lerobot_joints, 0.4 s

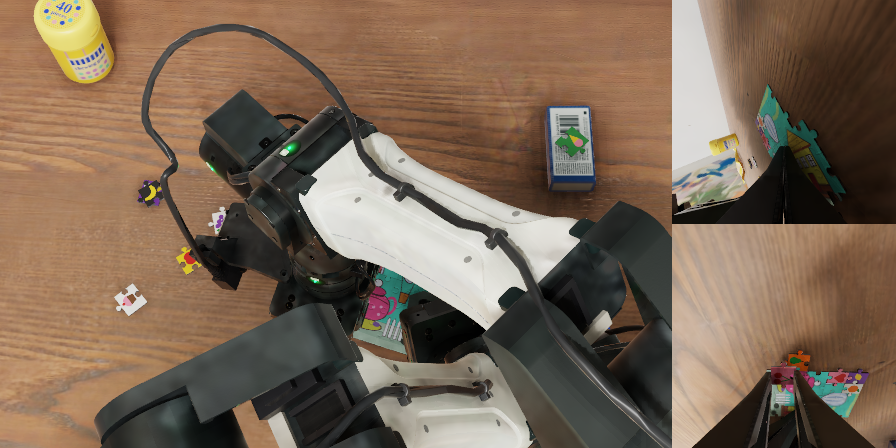R joints 47 128 95 -57 0 -29, 288 62 30, 0 1 -100, 97 -25 0, 18. L joints -62 125 66 -25 -54 10, 295 -12 12, 75 33 -58, -54 -19 -82, 0. Camera 5 1 850, 39 7 -92, 6 -100 -5
{"right_j1.pos": 47.1, "right_j2.pos": 127.6, "right_j3.pos": 94.9, "right_j4.pos": -56.6, "right_j5.pos": -0.1, "right_j6.pos": -28.5, "right_grip.pos": 20, "left_j1.pos": -61.8, "left_j2.pos": 124.9, "left_j3.pos": 66.0, "left_j4.pos": -25.0, "left_j5.pos": -54.5, "left_j6.pos": 10.0, "left_grip.pos": 0}

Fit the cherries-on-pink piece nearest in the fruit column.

{"right_j1.pos": 48.0, "right_j2.pos": 128.9, "right_j3.pos": 94.6, "right_j4.pos": -56.5, "right_j5.pos": 0.2, "right_j6.pos": -27.6, "right_grip.pos": 14, "left_j1.pos": -61.7, "left_j2.pos": 126.1, "left_j3.pos": 64.4, "left_j4.pos": -24.6, "left_j5.pos": -48.5, "left_j6.pos": 10.7, "left_grip.pos": 0}
